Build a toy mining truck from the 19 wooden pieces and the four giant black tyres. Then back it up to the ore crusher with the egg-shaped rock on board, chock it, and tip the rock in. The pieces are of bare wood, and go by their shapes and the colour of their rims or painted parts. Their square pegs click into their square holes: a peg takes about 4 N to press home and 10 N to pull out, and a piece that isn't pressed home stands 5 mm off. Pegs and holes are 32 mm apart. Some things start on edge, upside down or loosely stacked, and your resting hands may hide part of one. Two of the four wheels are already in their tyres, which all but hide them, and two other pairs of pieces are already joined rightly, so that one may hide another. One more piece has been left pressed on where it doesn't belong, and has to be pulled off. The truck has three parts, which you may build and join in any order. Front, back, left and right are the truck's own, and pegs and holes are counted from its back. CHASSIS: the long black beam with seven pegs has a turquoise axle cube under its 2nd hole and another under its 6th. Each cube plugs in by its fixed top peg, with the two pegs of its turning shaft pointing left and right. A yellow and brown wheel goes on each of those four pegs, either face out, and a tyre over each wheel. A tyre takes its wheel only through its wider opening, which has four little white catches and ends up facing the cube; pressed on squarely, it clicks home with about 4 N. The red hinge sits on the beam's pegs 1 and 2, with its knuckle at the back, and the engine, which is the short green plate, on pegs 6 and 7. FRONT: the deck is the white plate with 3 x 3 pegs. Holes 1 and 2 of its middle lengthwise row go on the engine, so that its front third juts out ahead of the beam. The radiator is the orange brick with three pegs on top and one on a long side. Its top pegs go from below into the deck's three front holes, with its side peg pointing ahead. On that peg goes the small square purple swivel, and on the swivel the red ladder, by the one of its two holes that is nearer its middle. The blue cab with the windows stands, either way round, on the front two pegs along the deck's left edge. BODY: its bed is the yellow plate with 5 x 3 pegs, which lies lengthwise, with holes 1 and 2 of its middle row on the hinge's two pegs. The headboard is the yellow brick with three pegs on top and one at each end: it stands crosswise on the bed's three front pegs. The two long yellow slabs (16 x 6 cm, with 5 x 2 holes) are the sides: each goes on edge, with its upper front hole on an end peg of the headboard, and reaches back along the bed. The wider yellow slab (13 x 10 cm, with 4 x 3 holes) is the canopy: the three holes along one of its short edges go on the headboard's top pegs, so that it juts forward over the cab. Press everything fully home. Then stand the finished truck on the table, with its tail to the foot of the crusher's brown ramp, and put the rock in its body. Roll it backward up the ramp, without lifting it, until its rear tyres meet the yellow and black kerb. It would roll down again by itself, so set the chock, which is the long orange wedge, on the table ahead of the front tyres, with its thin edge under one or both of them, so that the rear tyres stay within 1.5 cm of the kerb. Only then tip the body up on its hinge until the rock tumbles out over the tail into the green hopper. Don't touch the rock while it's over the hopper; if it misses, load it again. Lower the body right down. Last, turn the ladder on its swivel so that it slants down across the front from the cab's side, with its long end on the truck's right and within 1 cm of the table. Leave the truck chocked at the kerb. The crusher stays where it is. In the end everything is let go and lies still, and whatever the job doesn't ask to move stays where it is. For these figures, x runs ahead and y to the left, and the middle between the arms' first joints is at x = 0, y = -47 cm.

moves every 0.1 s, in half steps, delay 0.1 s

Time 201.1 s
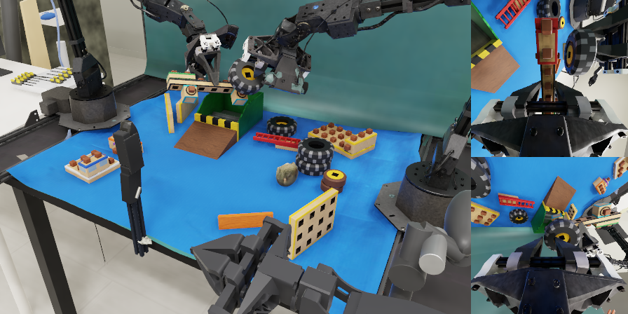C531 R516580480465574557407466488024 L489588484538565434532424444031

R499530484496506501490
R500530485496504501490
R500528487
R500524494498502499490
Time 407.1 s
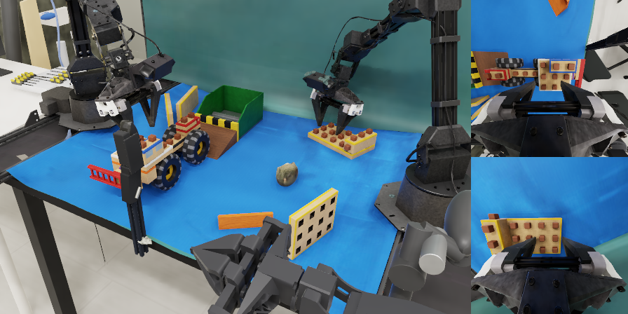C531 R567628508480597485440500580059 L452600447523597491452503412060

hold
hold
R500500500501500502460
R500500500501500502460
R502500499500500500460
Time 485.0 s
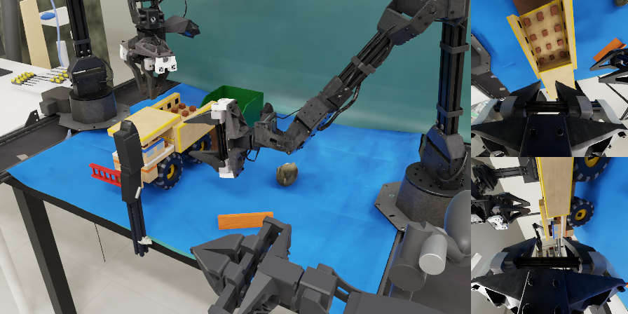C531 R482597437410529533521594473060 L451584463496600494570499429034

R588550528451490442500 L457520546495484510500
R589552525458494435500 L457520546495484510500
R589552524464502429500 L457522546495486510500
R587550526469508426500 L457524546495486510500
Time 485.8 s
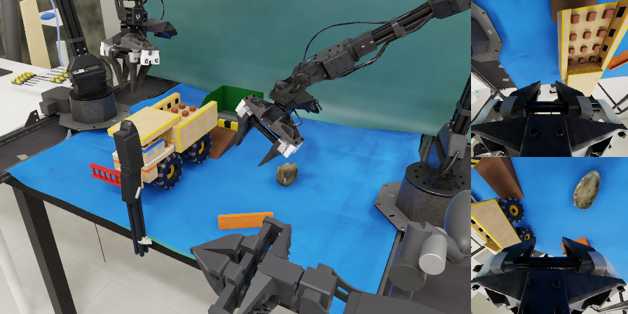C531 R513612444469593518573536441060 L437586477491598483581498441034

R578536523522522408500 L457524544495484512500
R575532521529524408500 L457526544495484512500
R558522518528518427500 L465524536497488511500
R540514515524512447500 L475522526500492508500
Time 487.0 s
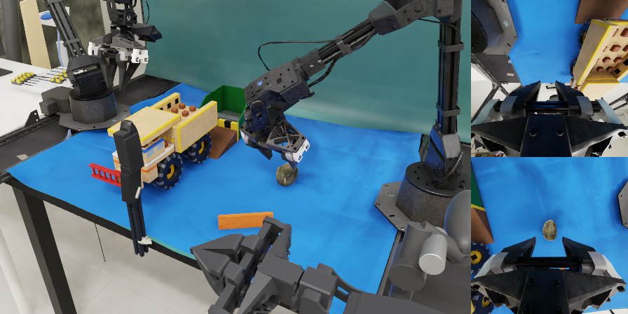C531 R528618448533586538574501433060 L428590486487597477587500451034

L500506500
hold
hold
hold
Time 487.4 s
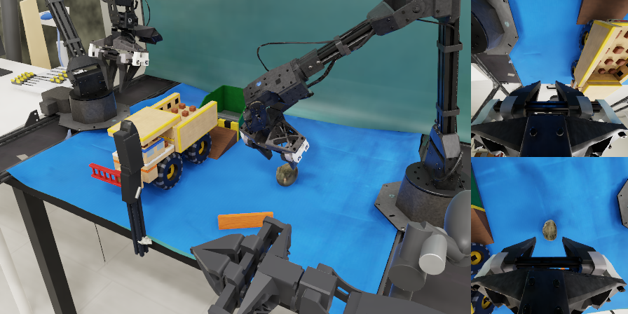C531 R528618448534586538574501433060 L428590486487597478587501451034

hold
R506512505
R509526510
R516538512
R521540515
R521536513
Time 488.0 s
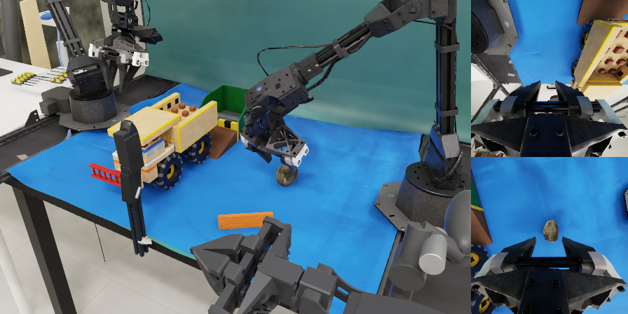C531 R529622450532587538574502433060 L428590486487597478587501451034

R517526509
R517522507
R516520506
R516520506
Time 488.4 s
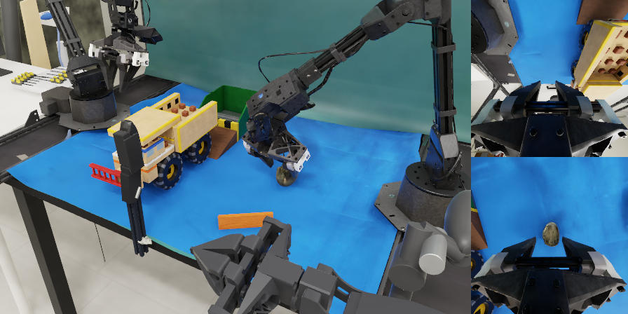C531 R530626451532587538574502433060 L428590486487597478587501451034

R517520507
R516516506
R516516506
R516516506
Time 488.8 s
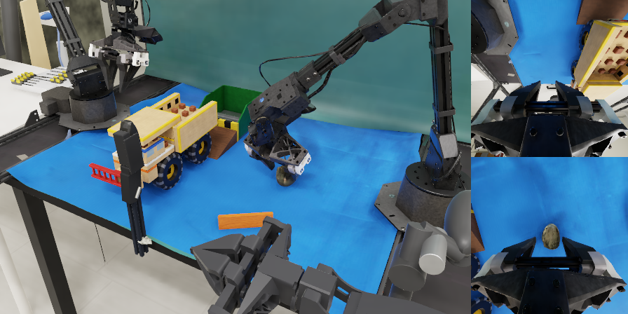C531 R531628452532587538574502433060 L428590486487597478587501451034

R514512504
R511508503
R511506501
R511506501
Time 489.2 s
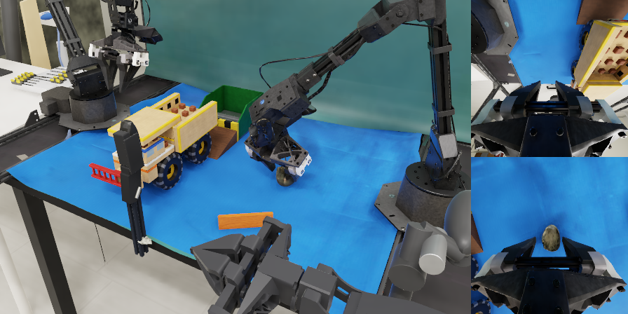C531 R531629452533587538574501433060 L428590486487597478587501451034

R511506501
R511506501
R508504500
R506502500
R504500499
hold
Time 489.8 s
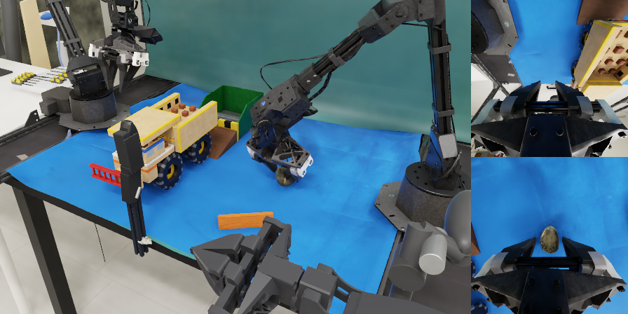C531 R532629453533586538574501433060 L428590486487597478587501451034

R502500499500500500460
R500500500500500500460
R500500500500500500460
R500498500500500500463
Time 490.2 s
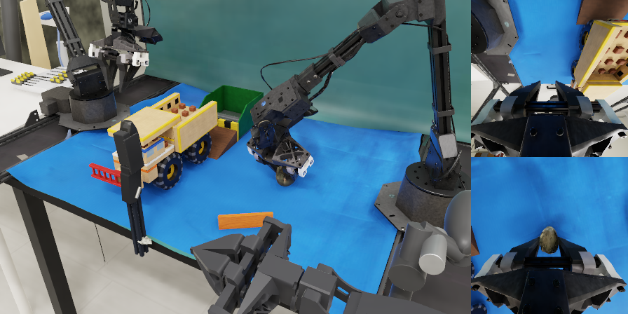C531 R532630453534586538574501433038 L428590486487597478587501451034

R500500500500500500463
R500500500500500500463
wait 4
R498466501
R498430501500498500490
R458392513501470502490
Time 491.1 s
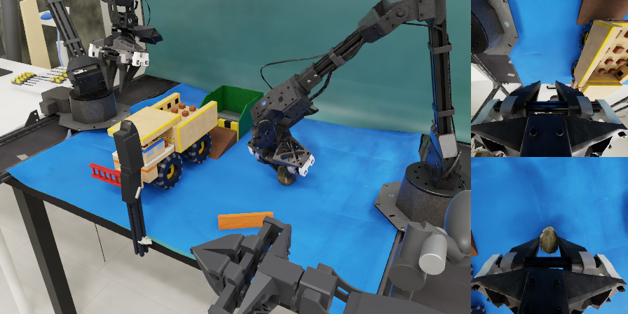C531 R534626452536586537574498433038 L428590486487597478587501451034

R418372527500444506490
R388374538502422508490
R375380542502410508490
R363388545502404508490
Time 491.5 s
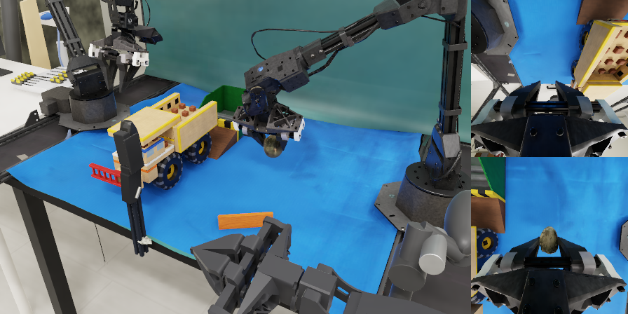C531 R519608458518587547595496470038 L428590486487597478587501451034

R357390547503402510490
R360398548503404511490
R366408548503406510490
R371424545501412510490
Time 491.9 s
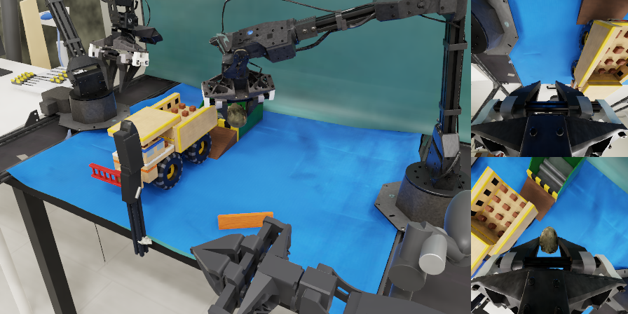C531 R496593466488587547594496533038 L428590486487597478587501451034

R375432542501416510490
R377442541499418511490
R378450539499418511490
R405468531500440513490
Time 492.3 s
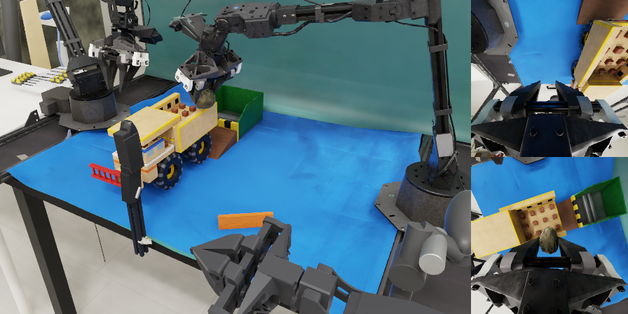C531 R475587474465589530560497580038 L428590486487597478587501451034

R430486519500460513490
R457484509502480512490
R471478500501492510490
R479468500502498512490
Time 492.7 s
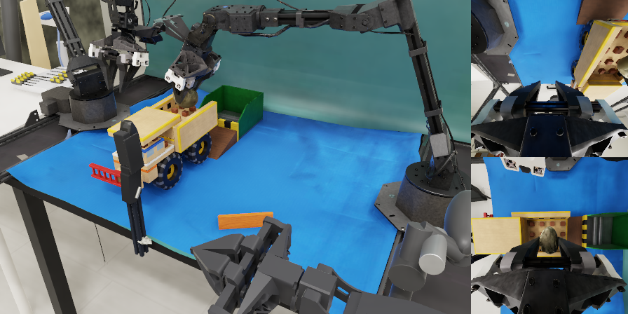C531 R470590476461589524550498587038 L428590486487597478587501451034

R484468501503498510490
R485468500503498510490
R485468500503498510490
R487474500502498508490
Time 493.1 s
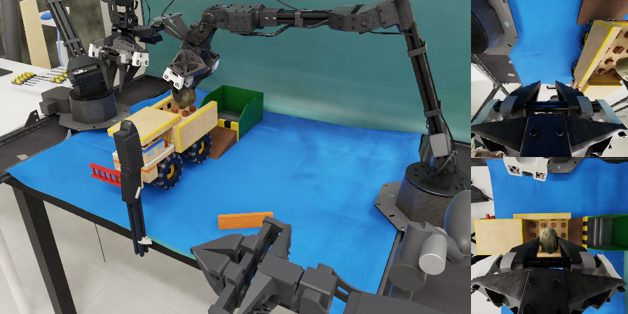C531 R468588476459588524550499587038 L428590486487597478587501451034

R492480500502498506490
R496486499
R498490499
R499492498
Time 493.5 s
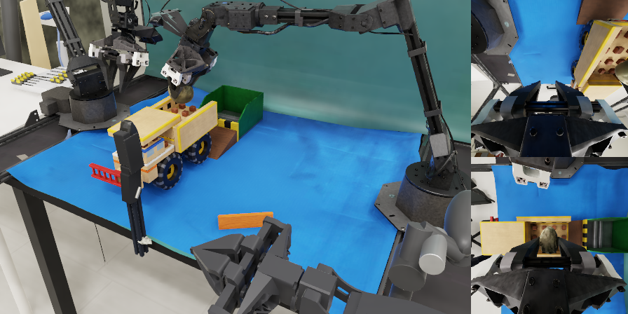C531 R467587476457587524549500587038 L428590486487597478587501451034

R500494500
R500494500
R502496499
R502496499
R500494500
R502496499
R502496499
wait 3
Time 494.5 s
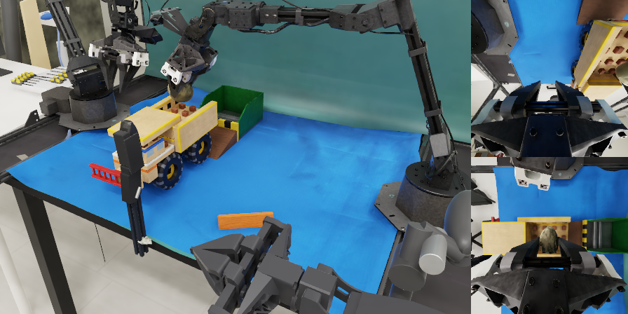C531 R467586476457587525549500587038 L428590486487597478587501451034

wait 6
R500516500
R500530500
R502528499
R502530499
R502530499
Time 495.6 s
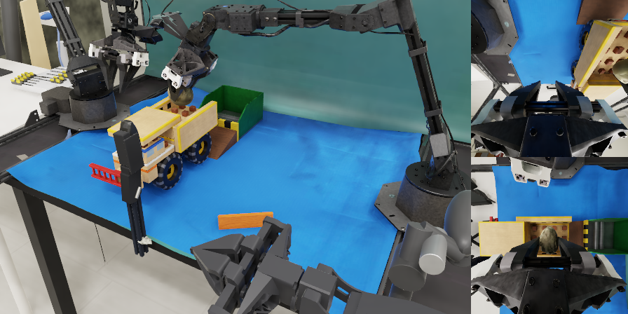C531 R467589476456586525549500587038 L428590486487597478587501451034

R502532499
R502530499
R502526499
R502528499
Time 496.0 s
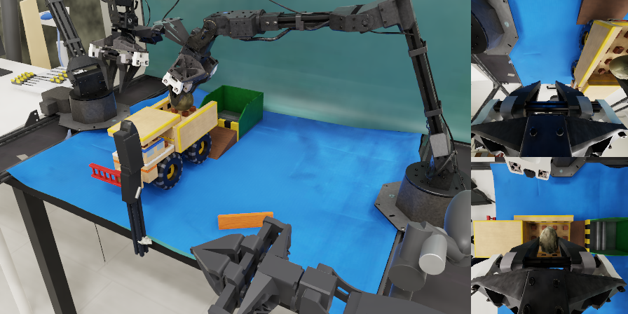C531 R467592476456586525548500588038 L428590486487597478587501451034

R502530499
R502532499
R502528499
R502528499
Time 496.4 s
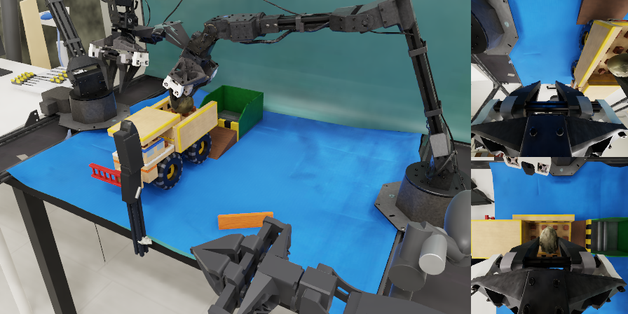C531 R467593476455586525548500588038 L428590486487597478587501451034

R502524499
R502524499
R502524499
R502522499
R502522499
R502522499
R500520500
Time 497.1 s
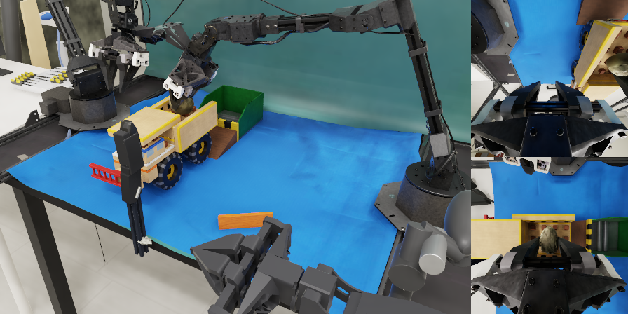C531 R467594476455586525548500587038 L428590486487597478587501451034

R500518500
R500514500
R500508500
R500504500
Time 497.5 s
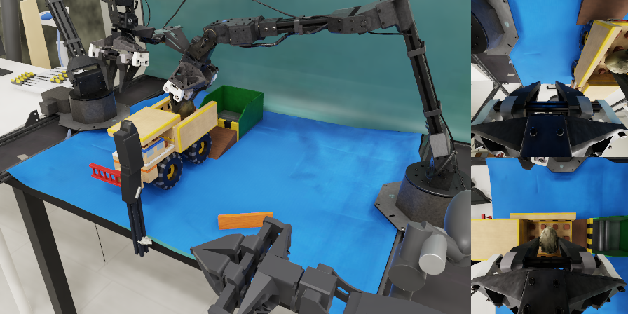C531 R467596476456587524549500587038 L428590486487597478587501451034

hold
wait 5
R500498500502502499523
R500498500502502499523
R500500500500500500519
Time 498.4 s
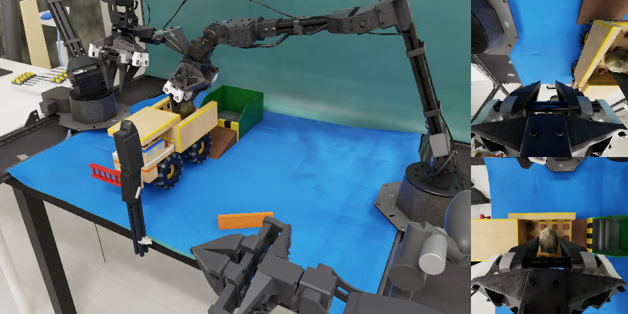C531 R468596476457587525550499587058 L428590486487597478587501451034

hold
hold
hold
hold
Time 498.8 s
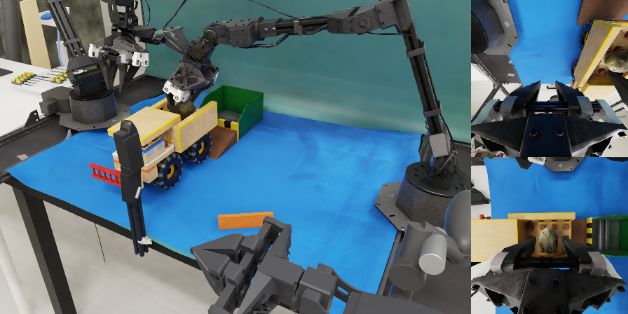C531 R468596476457587525550499587060 L428590486487597478587501451034

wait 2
R510478493
R521456485
R529438479
R533424478
R522446483
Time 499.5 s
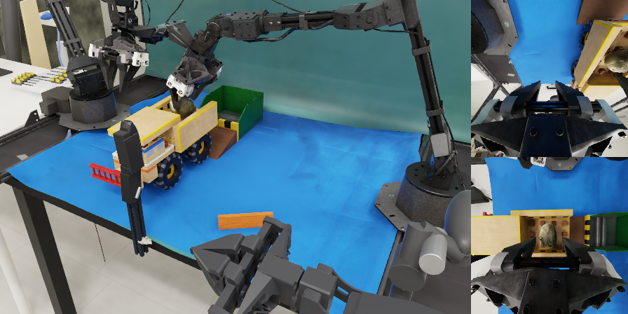C531 R472588474458587525550499587060 L428590486487597478587501451034

R512470490
R505486494
R503488497
R503488497
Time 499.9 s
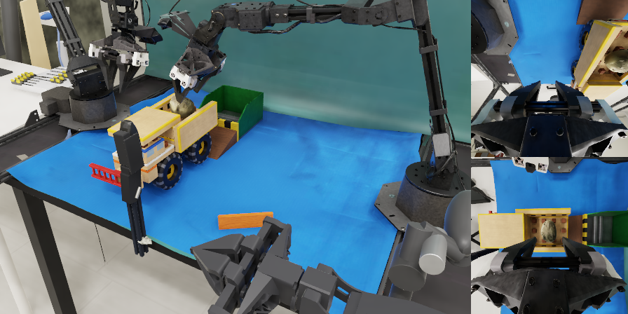C531 R472587473458587525550499587060 L428590486487597478587501451034

R503488497
R503490497
R503494497
R501498498
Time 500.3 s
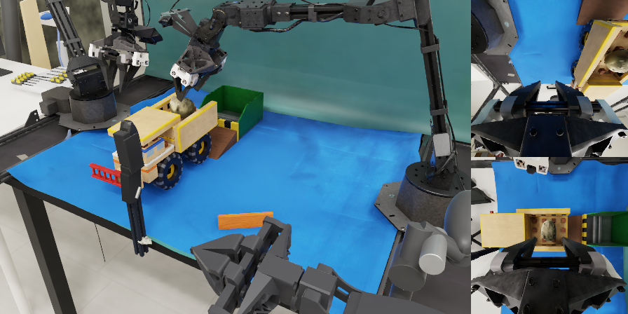C531 R473586473457587525549499587060 L428590486487597478587501451034

hold
hold
hold
R513500479502494508468 L507500496
R527500458506488513468 L516498489501500498500
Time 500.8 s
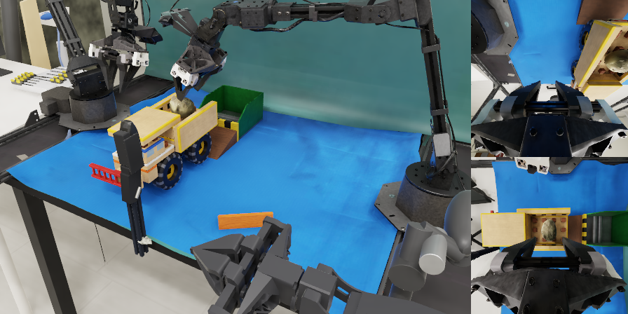C531 R475586471455586525548500588039 L429591485486597478587501451034

R537508443510486518481 L523498487503500497500
R540518438510484520500 L526496484
R541528435510484520500 L526494484503500497500
R530524455508488514500 L521494485
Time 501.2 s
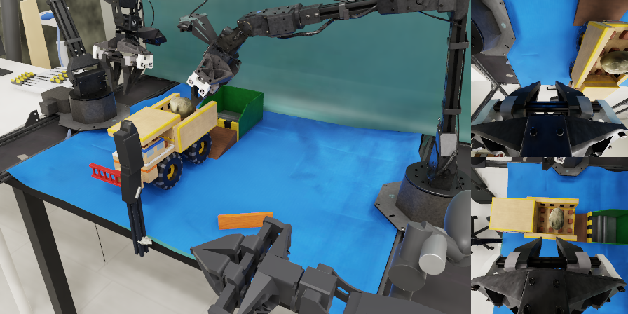C531 R481587461444579525541500591029 L432591484487597480587502450034

R532528455506488513500 L519492486
R538534451507486515500 L521494485501500496500
R541538442507484517500 L524494482
R530530455506488513500 L519494486501500496500
